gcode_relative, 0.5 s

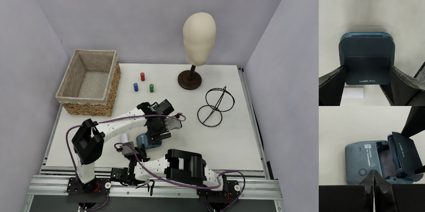R 184 60 58, 98 -3 -20, 6 -89 45, 0. L 231 -1 83, 4 -25 -97, -97 -23 2, 63. Camera -134 -28 991, 51 1 -86, 2 -100 0

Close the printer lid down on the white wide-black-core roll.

T1 G91 G1 X-0.1 Y0.0 Z0.0
T2 G91 G1 X1.8 Y-9.7 Z0.7 A-1.6 B-0.5 C0.0 S60.0
